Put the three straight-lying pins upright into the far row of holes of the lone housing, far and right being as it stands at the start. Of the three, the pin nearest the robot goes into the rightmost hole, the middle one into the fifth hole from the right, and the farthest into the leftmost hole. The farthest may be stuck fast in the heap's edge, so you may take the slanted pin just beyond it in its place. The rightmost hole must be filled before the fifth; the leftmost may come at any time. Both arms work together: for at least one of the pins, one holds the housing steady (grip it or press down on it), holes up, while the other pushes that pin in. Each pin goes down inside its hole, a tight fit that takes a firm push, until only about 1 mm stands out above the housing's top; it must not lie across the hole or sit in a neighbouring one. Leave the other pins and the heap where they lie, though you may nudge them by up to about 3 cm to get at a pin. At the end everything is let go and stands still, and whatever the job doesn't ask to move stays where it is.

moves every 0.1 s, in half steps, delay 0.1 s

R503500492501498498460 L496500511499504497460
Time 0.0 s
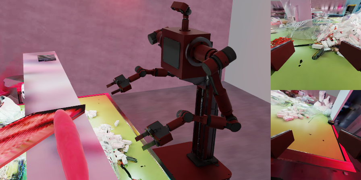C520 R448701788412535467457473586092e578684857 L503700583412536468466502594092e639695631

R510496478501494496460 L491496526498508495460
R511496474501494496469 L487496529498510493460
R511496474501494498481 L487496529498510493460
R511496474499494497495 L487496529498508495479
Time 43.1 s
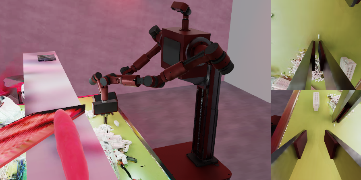C520 R455718709530577443411500454035e487681804 L449724690498600506593499536006e521639653

L500502494
L502502494
L502500494
L501502496
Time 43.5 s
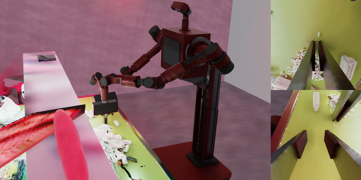C520 R455718709530577443411500454035e487681804 L450724689498600506593499536006e521640652

hold
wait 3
L499500496
L500500494
L500500494
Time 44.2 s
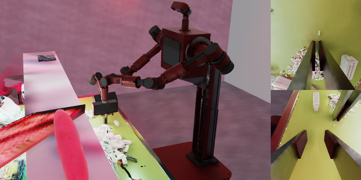C520 R455718709530577443411500454035e487681804 L450724688498600506593500536006e521641651

L499500496
L502500494
L502500494
L502502494
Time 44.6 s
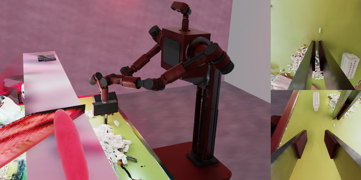C520 R455718709530577443411500454035e487681804 L450724687498600506593499536006e522642650

L501500496
hold
hold
hold
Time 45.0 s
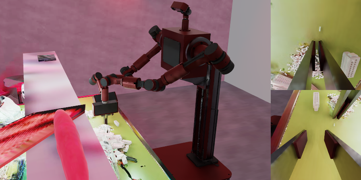C520 R455718709530577443411500454035e487681804 L450724687498600506593499536006e522643649

hold
L501502498
L501504498
L500506500
L500504500500502500494
L501502496498502499495
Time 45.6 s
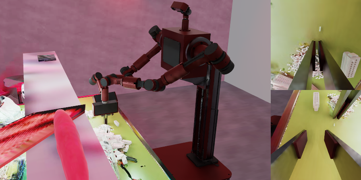C520 R455718709530577443411500454035e487681804 L449724687497600506593500536001e522643649

L501500498
hold
hold
hold
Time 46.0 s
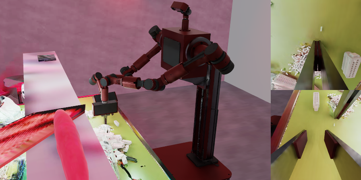C520 R455718709530577443411500454035e487681804 L449724687498600506593500536001e522643649

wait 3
L501490504501502504500
L499480510502504507500
L499486508
L499486504503516510500
L497482501504528518500
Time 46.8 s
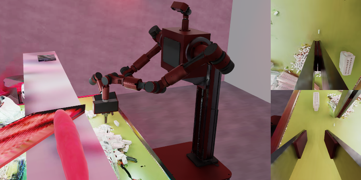C520 R455718709530577443411500454035e487681804 L449720688493599508595505529001e524648646

L501486496502530518500
L503486497500532517500
L503484497500532517500e526544480
L503484497498532516500e528542487
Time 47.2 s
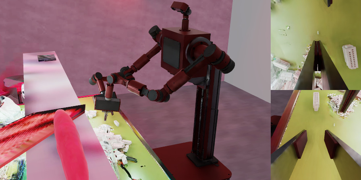C520 R455718709530577443411500454035e487681804 L449716688481598512598518505001e528657638

L504484499498532518500
L507484498498532518500
L508484496498530518500
L505484498497530520500e531538486
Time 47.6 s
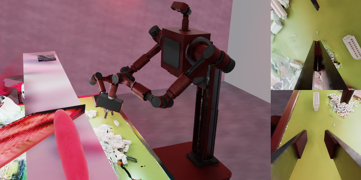C520 R455718709530577443411500454035e487681804 L450712688471594516593532481001e534664633

L507484498496530522500e539544493
L511484500498528523500
L510486497501522528500
L510486497504518531500e558554480
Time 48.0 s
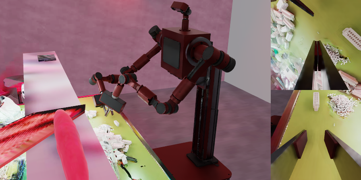C520 R455718709530577443411500454035e487681804 L451708687457587522579549463001e542673628

L511486498508510531500e574564495
L511486500516502531500
L511488498518500532500
L512488496516500531500e593556501
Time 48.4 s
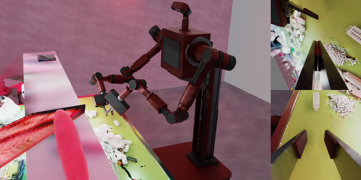C520 R455718709530577443411500454035e487681804 L453704687438571532562570465001e558685625

L513490498516500531500e599554514
L515490499518498532500
L513490498516500533500
L513490498516500533500
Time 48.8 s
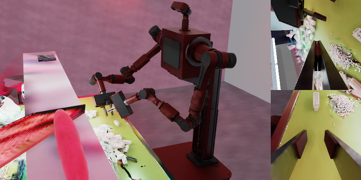C520 R455718709530577443411500454035e487681804 L455700688422548540542587475001e577694625

L516492497522498527500
L516494497527496520500
L514492497532492511500e561514532
L513494498535492504500e551510535
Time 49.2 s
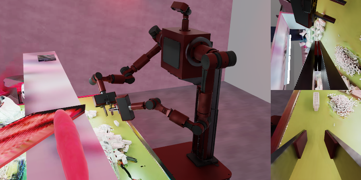C520 R455718709530577443411500454035e487681804 L458698686414527544527596494001e592699627

L511494500536492500500
L511496498537492496500
L513498498536494494500
L513500498536494494500
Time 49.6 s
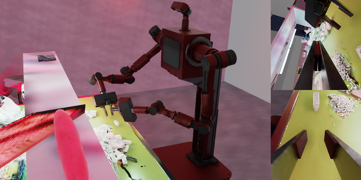C520 R455718709530577443411500454035e487681804 L461697686412516545528593522001e600700632

R505500493 L511500498536496494500
R507502486 L509502499537496492500
R509504482 L509504499535496491500
R509504482 L511506498536498489500
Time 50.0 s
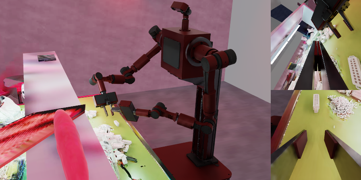C520 R456718706529576443411500454035e488681802 L463697686411508546532582548001e604700634

R511504483 L510508497536498489500
R511504481 L507510498534498489500
R509504480 L507512498534498487500
R509504482 L507512498534498487500
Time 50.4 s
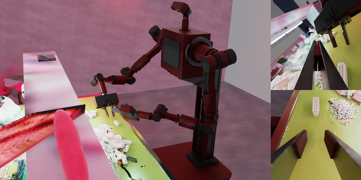C520 R458719702530576443411500454035e489681800 L464699686411503546538562569001e606700633

R511504483 L504516499534500487500
R511502483 L504518499534500487500
R506502489 L503510499519500494500
R503502491 L501510498515500495500
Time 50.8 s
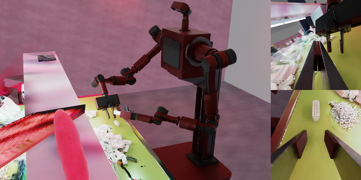C520 R460719699530576443411500454035e490681797 L465702686411500546541542581001e607700631

R506502489 L501512498520500490500
R506502489 L502514501520500490500
R503502492 L500508500510500495500
R504502495 L501506498508500494500
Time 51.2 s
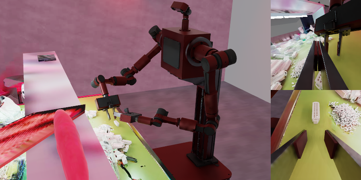C520 R461720697530576443411500454035e490681796 L465705686411500546544529585001e606700629

R504502495 L501510498513500494500
R505502493 L500510500513500494500
R505500493 L500510500511500493500
R502500494 L500508500510500495500
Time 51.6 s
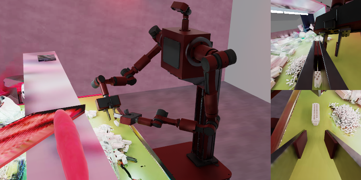C520 R462720696529576443411500454035e490681795 L465707686411500546545519587001e606700627

R502502494 L500506500508500496500
R504502495 L500506500508500496500
L500506500508500496500
R501500498 L500506500505500498500
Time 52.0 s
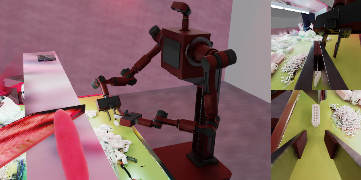C520 R462720695530576443411500454035e491681794 L465708686411500546545512588001e605700626

R501502496 L501504498505500498500
R501500496 L501504498505500498500
R501500496 L500504500505500498500
L500504500505500498500
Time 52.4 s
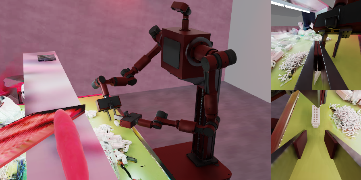C520 R462720694530576443411500454035e491681794 L465710686411500546545507589001e605700625

R503500497 L500504500505500498500
R503500497 L500506500505500498500
R501500496 L500504500505500498500
R501502496 L500504500505500498500
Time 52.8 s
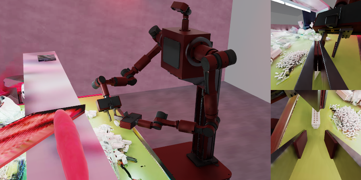C520 R463720694530576443411500454035e491681794 L465711686411500546545503589001e604700624

L500504500505500498500
R501500498 L501504498
hold
Le504500508
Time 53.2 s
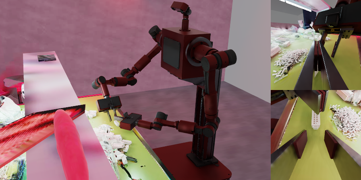C520 R463721693530576443411500454035e491681793 L465711685411500546546501589001e604700623

Le505500510
hold
hold
hold
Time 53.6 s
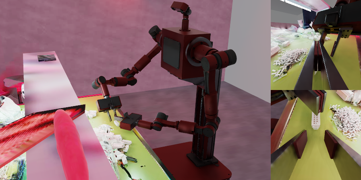C520 R463721693530576443411500454035e491681793 L466712686411500546546500589001e604700624

R503502497500500500490 L502502501
R505502493500500500490 L502502501
R505500493 L503502499
R502500494 L503502499
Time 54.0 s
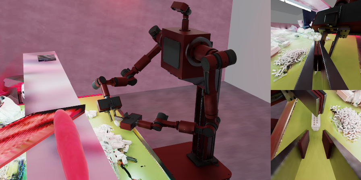C520 R463721692530576443411500454026e491681793 L466712686411500546546501589001e604700624

R502502494 L501502498
R502502494 L501502498
R502500494 L503502499
R504500495
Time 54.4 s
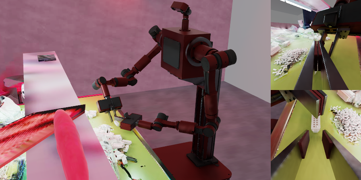C520 R464721691530576443411500454026e491681792 L466712685411500546546500589001e605700624

R503502497 L503502499
R501502496
R502502494 L503502499
R504500495500500500495 L503504499
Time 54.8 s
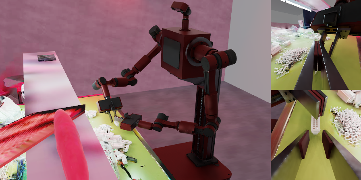C520 R464721690530576443411500454026e492681791 L466712685411500545545501589001e605700623

R504500495500500500495 L503504497
R501500496 L503502497
R501502496 L503504497
hold
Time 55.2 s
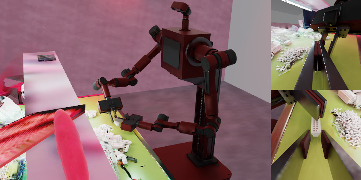C520 R465722689530576443411500454022e492681791 L467713684411500545545501589001e605700622

R501500498500500500485
R500500500500500500485
R502500501500500500491
R500500500500500500492
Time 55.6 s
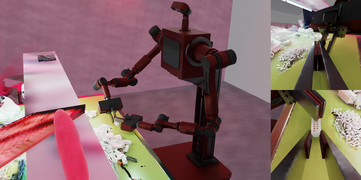C520 R465722689530576443411500454016e492681790 L467713684411500545545500589001e605700622

R500500500500500500492
hold
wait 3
L500502500
L500504500
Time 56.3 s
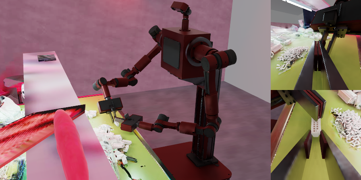C520 R465722689530576443411500454016e492681790 L467713684411500545545500589001e605700622

L501506503
L501506503
L500506500
L500504500
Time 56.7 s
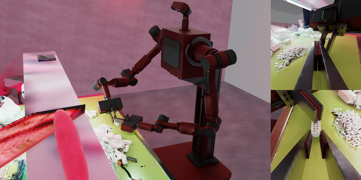C520 R465722689530576443411500454016e492681790 L467715684411500545545500589001e605700622

L502504501
L502506501
L500506500
L500506500
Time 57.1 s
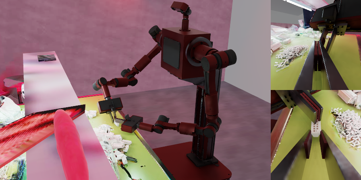C520 R465722689530577443411500454016e492681790 L467715684411499545545501589001e605700621

hold
hold
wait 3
L500504500
L502506501
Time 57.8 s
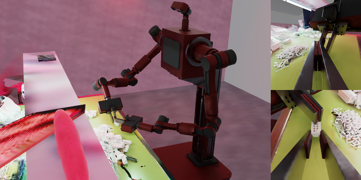C520 R465722689530577443411500454016e492681790 L467715684411499545545501589001e604700621

L502506501
L503508499
L503508499
L502506501
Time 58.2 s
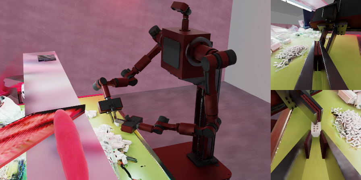C520 R465722689530577443411500454016e492681790 L467715684411498545545501589001e604700620

L502504501
L500504500
L502506501
L502504501
hold
L501504503
L501506503
L502506501
L502504501
hold
L502504501
L502504501
L499496502501500498514
L497488501501500498508
L497484501499500497500
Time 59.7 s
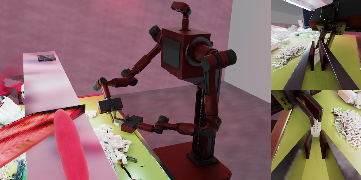C520 R465722689530577443411501455016e492681790 L467715685411500546546500589009e605700621

L495478496
L495488496498500495500
L495496496494500492500
L496498499498500495493
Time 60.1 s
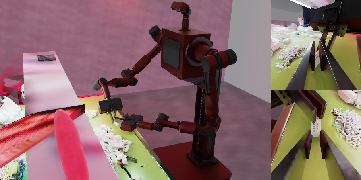C520 R465722689529577443411500455016e492681790 L467714684411505546546500589007e606700624

L498498499500500500493
hold
hold
hold
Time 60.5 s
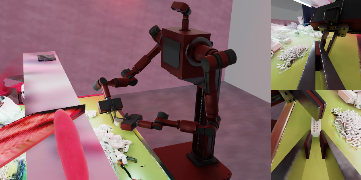C520 R465722689529577443411500455016e492681790 L466713684411506546546500589000e607700626

L500502500
L500506500
L500506500
L500506500
L500506500
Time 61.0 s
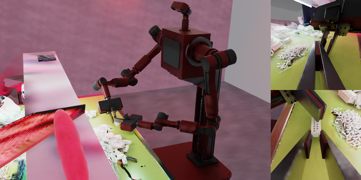C520 R465722689529577443411500455016e492681790 L466714683411505545545500589000e606700626

L500506500
L500506500
L502506501
L502506501
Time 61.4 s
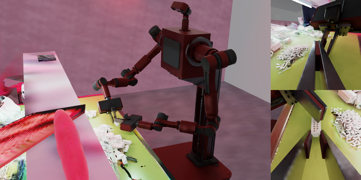C520 R465722689529577443411500455016e492681790 L466714684411504545545500589000e606700625

L502508501
L502510501
L502510501
L502510501
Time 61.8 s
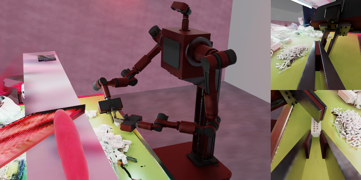C520 R465722689529577443411500455016e492681790 L466715684411503545545500589000e606700624

L502510501
L504510501
L504508501
L502508501
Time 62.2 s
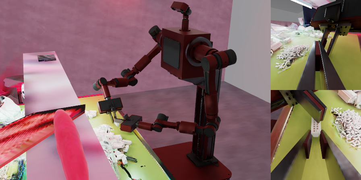C520 R465722689529577443411500455016e492681790 L466715684411503545545500589000e605700624

L501508503
L502506501
L502506501
L501508503
L504508501
L504506501
L502506501
L502506501
L501506503
L501506503
L502506501
L502508501
L504512501
L504512501
L502512501
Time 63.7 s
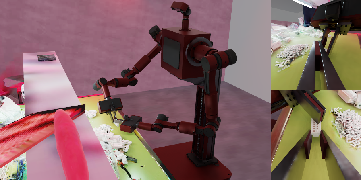C520 R465722689529577443411500455016e492681790 L466715683411503545545500589000e605700624

L504512501
L504510501
L502508501
L502508501
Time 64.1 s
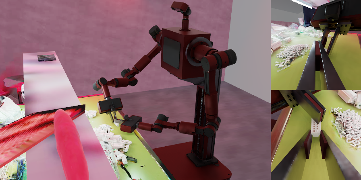C520 R465722689529577443411500455016e492681790 L466716683411503545545500589000e606700624

L504510501
L504510501
L503510503
L504508501
L502508501
L501510503
L504510501
L504508501
L501508503
L504510501
L504498501499500497514
L502484501499500497508
L504482501
L501478503
R500500500500500500520 L497482501494506487507
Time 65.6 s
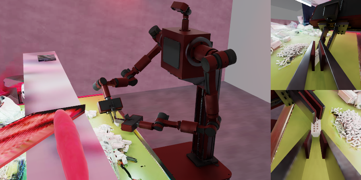C520 R465722689530577443411500454016e492681790 L467714684411506546546500589007e607700628

R500500500500500500520 L496490501486514474507
R500500500500500500506 L491490501483514471500
L487490502482512472500
R494498511 L482492504483510475500
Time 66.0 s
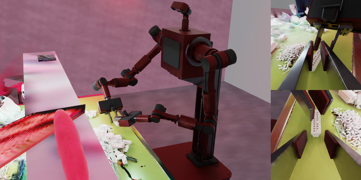C520 R465722689530577443411500454035e492681791 L466712685420530552555499584014e602700634

R488498521 L480494503483510477500
R489500519 L484492503487508483500
R489500519 L482494502486508485500
R487498523 L480496503484508479500
